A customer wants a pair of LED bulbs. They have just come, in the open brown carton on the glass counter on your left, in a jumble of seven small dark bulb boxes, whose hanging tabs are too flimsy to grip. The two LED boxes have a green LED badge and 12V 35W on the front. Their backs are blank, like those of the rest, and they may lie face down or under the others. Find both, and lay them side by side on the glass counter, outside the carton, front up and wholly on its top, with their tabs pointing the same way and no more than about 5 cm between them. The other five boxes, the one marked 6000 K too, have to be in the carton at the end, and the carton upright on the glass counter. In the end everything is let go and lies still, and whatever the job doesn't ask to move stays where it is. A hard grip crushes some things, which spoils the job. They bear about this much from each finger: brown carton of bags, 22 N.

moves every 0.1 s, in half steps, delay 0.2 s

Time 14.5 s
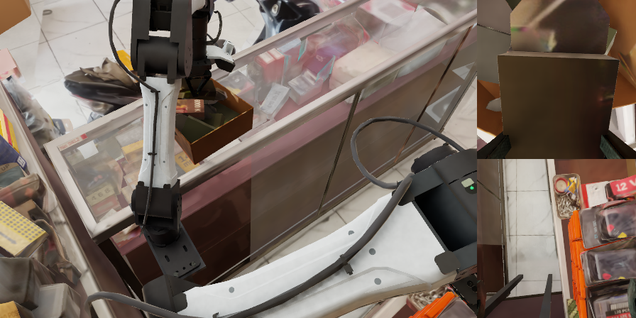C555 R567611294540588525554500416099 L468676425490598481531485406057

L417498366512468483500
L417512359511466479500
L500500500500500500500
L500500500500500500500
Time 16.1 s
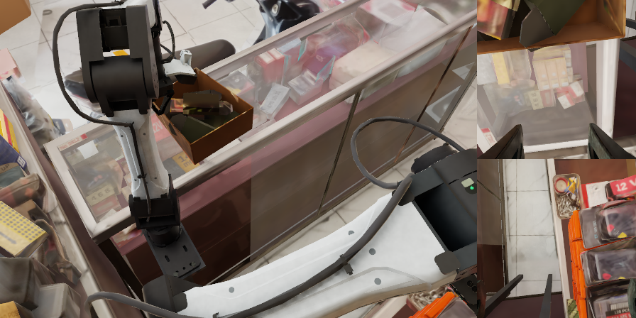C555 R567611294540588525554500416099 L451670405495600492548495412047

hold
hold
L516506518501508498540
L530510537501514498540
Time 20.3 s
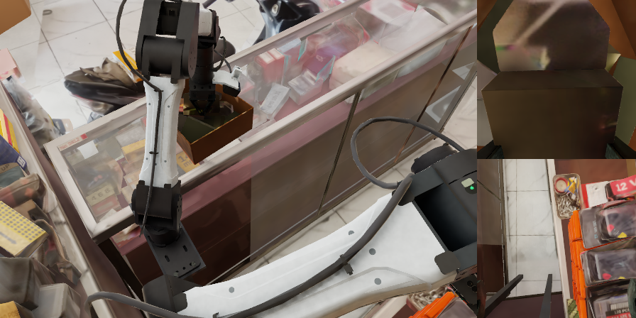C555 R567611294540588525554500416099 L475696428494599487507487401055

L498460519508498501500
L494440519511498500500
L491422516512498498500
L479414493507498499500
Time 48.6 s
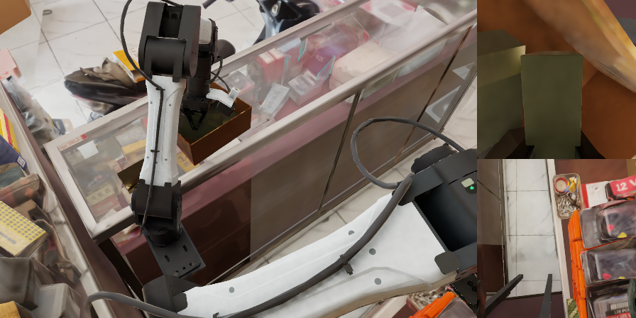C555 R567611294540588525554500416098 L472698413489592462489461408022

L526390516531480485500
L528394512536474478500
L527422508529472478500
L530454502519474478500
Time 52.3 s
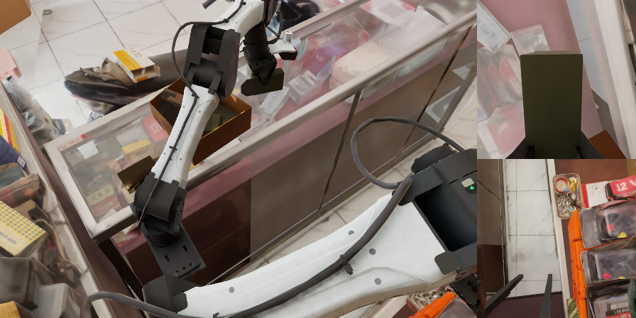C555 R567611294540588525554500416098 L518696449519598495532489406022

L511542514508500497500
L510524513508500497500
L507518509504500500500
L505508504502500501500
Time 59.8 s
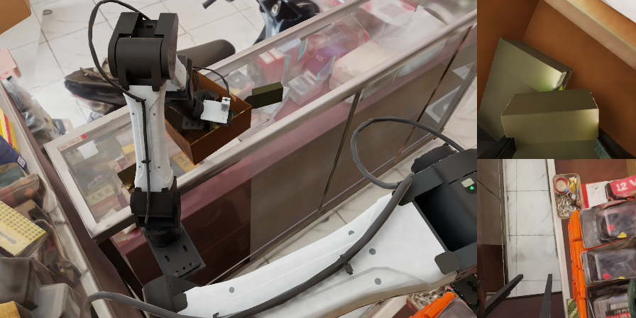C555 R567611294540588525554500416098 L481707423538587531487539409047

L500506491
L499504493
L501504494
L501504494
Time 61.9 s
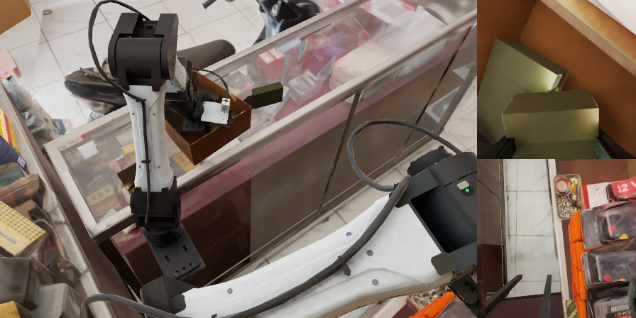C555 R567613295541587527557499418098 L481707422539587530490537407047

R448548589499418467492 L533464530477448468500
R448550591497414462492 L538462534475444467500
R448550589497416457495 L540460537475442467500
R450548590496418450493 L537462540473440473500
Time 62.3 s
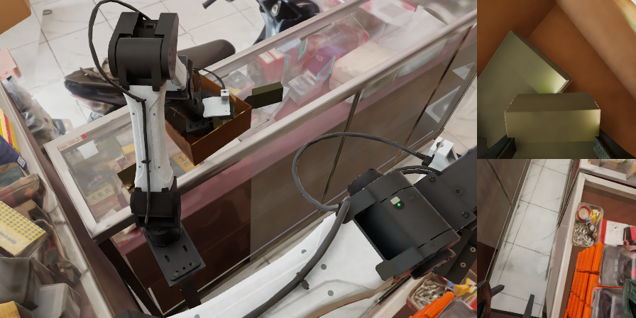C555 R562619308543579543580488442090 L483707422540587527514523404047

R449548587495422446495 L535466539473438477500
R450550585492426442494 L529456548478440481500
R451554581492430438500 L523446552482440486500
R456564581489436434494 L515426557490448489500
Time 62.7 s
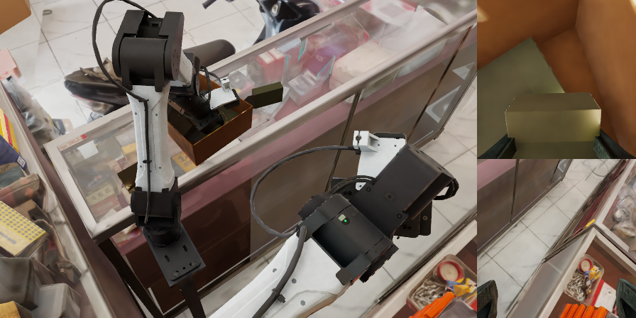C555 R556626324543565562590462477082 L487705421542588522545501411047

R459574580486440433495 L509408559497456492500
R460576576484448427493 L506382561507468499500
R464578574483454425495 L506362566515480505500
R468576569482462422494 L507364564516486513500
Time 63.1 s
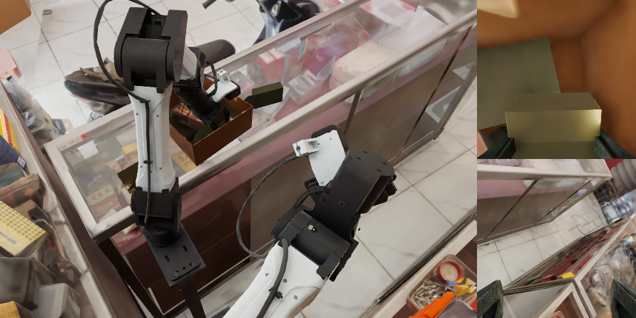C555 R549633341540548579572431506074 L489702420540590516566483427047

R471572566483466418500 L505376559512490523500
R486536553490478424500 L499404548502490531500
R498508540494488430500 L494422543497488538500
R506488520497498451500 L488428543498486540500
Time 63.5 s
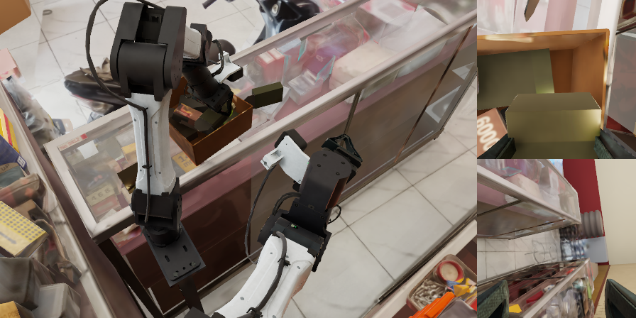C555 R543641356538528588529406518067 L490688421530595509573483433047

R507496505495502472500 L485436539497484542500
R503504499495502487500 L477450527496484540500
R498506499496502494500 L473458521497486536500
R498508499 L478468525507490525500
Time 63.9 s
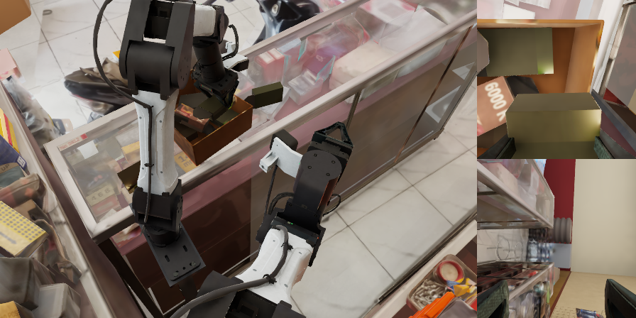C555 R545638359541520589510402517067 L488681420513599498578489439047

R498508499 L486472533513496515500
R496508498 L493474536516498509500
R496508500 L497472536515500505500
R498508499 L500472535514502504500
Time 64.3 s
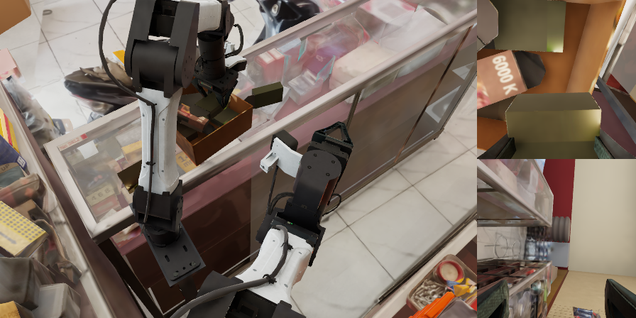C555 R545638359542520589508402518067 L485680418502600493583495444047

R498508499 L502472536514502502500
R499508497 L502474536514504502500
R498506499 L501478527512504503500
L500486515508502501500
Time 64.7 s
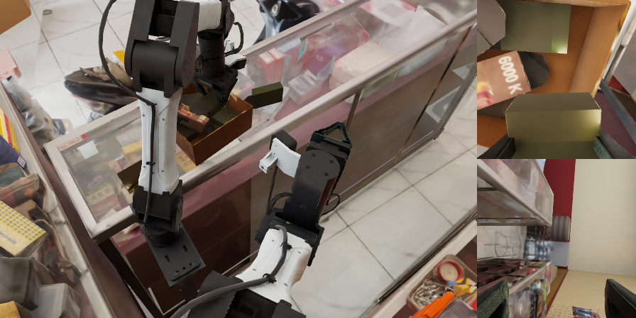C555 R544639359542520588508402518067 L485678420501600495583497444047

L500490509506502501500
L500492504
L503494503
L503494503
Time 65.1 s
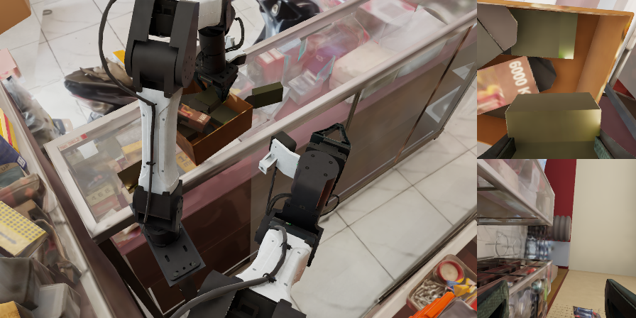C555 R544639359542520588508402519067 L485677422500600497583499444047

L503494503
L501494503
L501494503
L501494503
L502494501
L500494500
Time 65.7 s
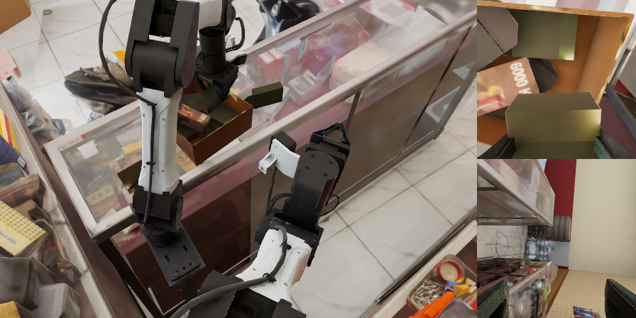C555 R544639359542520588508402519067 L485677422500600498583499444047

L500494500
hold
hold
hold
hold
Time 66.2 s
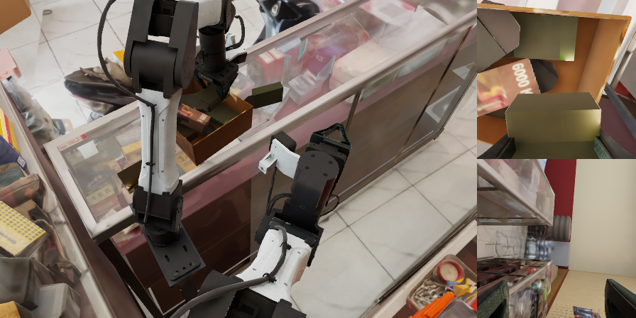C555 R544639359542520588508402519067 L485676422500600499583499444047

R483512508497494501500 L499486502503492499500
R467524516497490503500 L502472505507484499500
R435542533494480504500 L502450510512462497500
R414552543494474504500 L503436512517442496500
R391556560497468503500 L503428514519422495500
R378558569501466503500 L501426513518408493500
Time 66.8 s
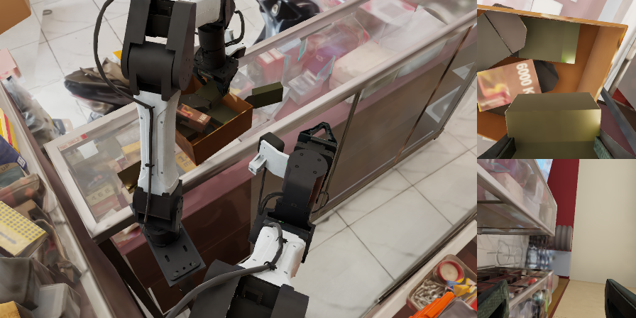C555 R535644364532522592507402521067 L486671424501600505589501454047

R375554577506466502500 L496446509512410492500
R380546581509468504500 L493466506507416494500
R385538583514470502500 L491492500501440498500
R385528589519472502500 L492506499497462501500
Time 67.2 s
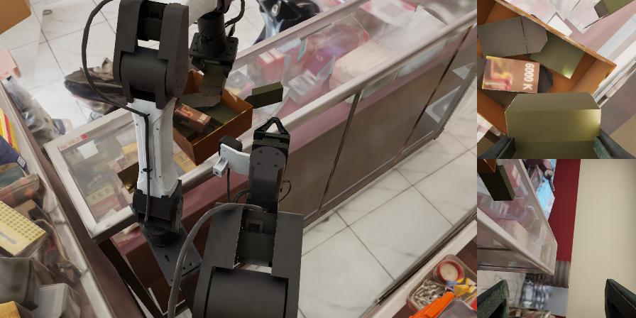C555 R512655376511521597502402520067 L486661426502599515600499492047

R393526591521474502500 L493506497497478501500
R400520594523476503500 L495506496497488503500
R429502604521484502500 L493508495495492502500
R445488611517488501500 L493508495497494503500
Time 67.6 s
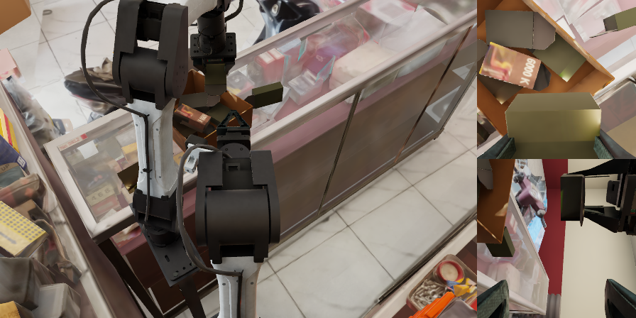C555 R494661388496511599499401511067 L485661426501599515600498505047

R474472611514496502500 L495508496497494503500
R491470605511498500500 L493508495495494502500
R497478586506500501500 L495508496497496503500
R499486574 L496506498
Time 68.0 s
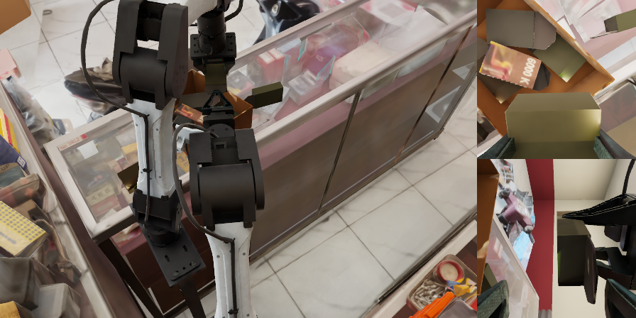C555 R486662407491503600499400503067 L485661426500599515600498507047

R502496551500500500500 L496506498
R504500537 L498506499
R504498521 L499506497
R505496513 L500506500
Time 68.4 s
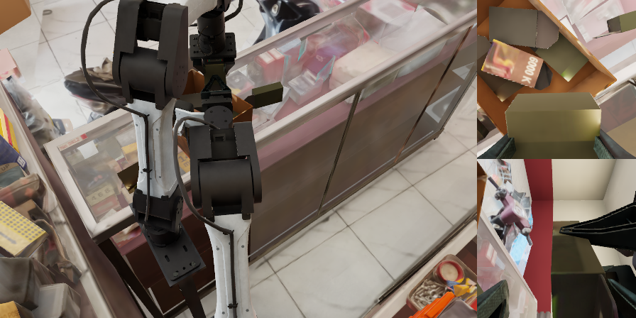C555 R485662415491503600499400503067 L485661426499599515600499508047

R506494511500500500460 L501506498
R506492511500500500460 L501506498
R506496511500500500467 L501504498
R506508507496500500485
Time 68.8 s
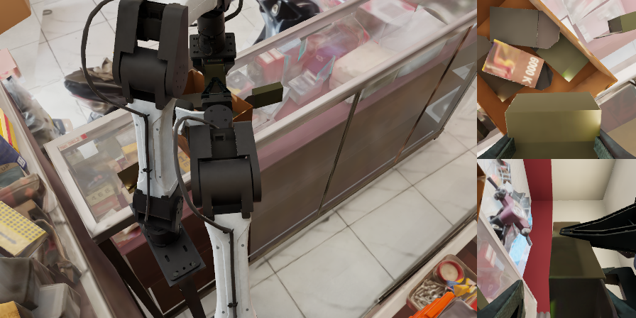C555 R485660416491501600499400501028 L485661426499599514600500509048

R506510507496500500491
R506510507496500500492
R506508507496500500492
R506506507496500500492
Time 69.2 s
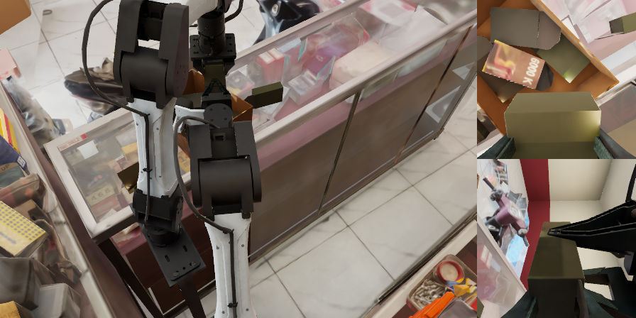C555 R485660416490501600500400501021 L485661426499599514600500509048

R502506505 L502500496
R501506503 L502500496
R501506503 L500500496
R503508503 L502500496
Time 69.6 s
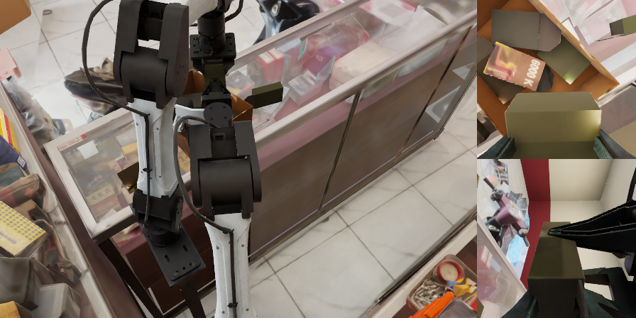C555 R485660416490501600500400501021 L484661426498599515600500509047

R503508503 L502500496
R503506503 L502500496
R501506503 L502500496
R501506503 L502500496
R501508503 L502500496
R503508503
R503506503
R501506503
R501506503
R503506503 L502500496498500499540
R503506503 L502500496498500499540
R501492503 L504498511504500500524
R501480503508500501490 L502498516506500501506
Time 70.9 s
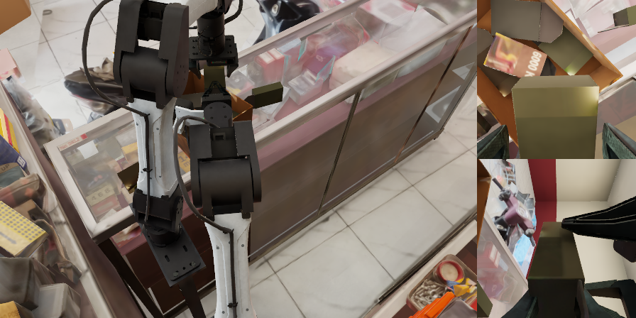C555 R485664416490507599499400507021 L484662423498599510600501509086

R501480503508500501490 L500498515506500501500
R501484503506500501490 L499498513
R501488503 L499498508
R503490503 L498498506
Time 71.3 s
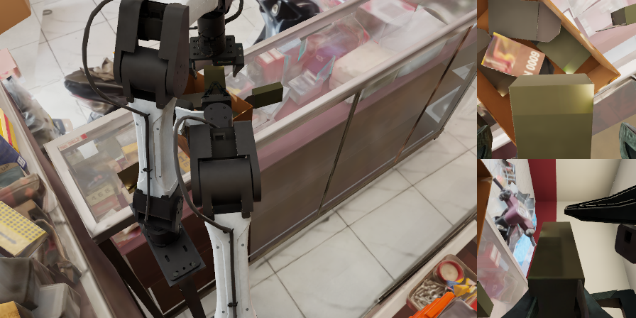C555 R485663416490505599499400505021 L485662424499599512600500508091

R501490503501500522490 L498500506
R501492503498500545490 L500502504500500500500
R502494501493500586490 L501506503496498500500
R502496501488500617490 L501510503493498501500
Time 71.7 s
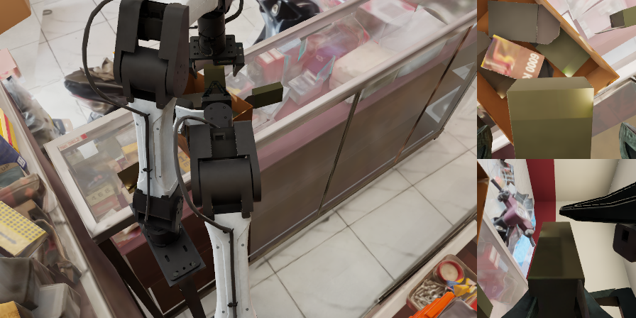C555 R485662416490504599503400505021 L485662425499599512600500508091

R502496501487500640490 L501512498491498500500
R502496501484500652490 L501516494487498501500
R502498501484500657490 L501516487485498500500
R502498501483500660490 L502516490485498500500
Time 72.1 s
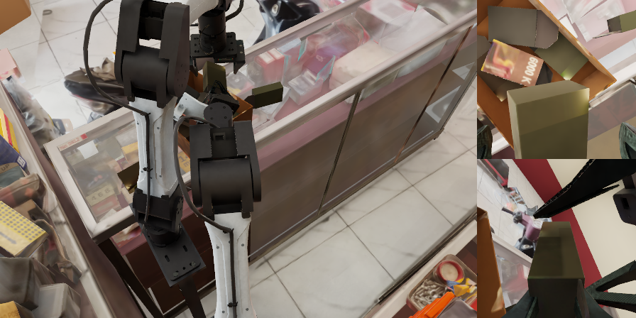C555 R485662416489504599561421510021 L485661425499599512600500508091

R502498501483500660490 L503516488486498498500
R502498501484500663490 L503516488484496497500
R502498501484500663490 L504514486484496497500
R502498501484500663490 L503514488486496498500
